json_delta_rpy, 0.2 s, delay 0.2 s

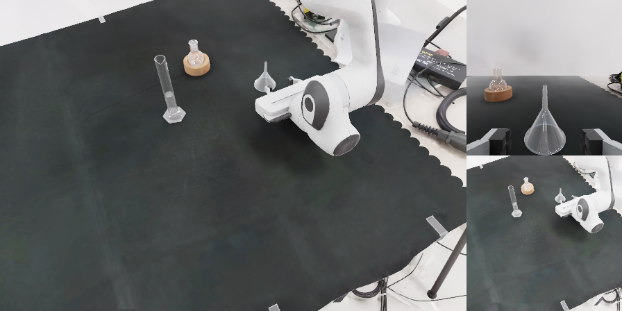R 331 84 60, 0 -99 -17, -100 0 0, 56. Camera 750 701 748, -23 -54 -80, -89 45 -4

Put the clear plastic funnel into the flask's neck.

{"arm": {"position": {"x": 0.8, "y": -21.2, "z": -6.8}, "grip": 0.74}}
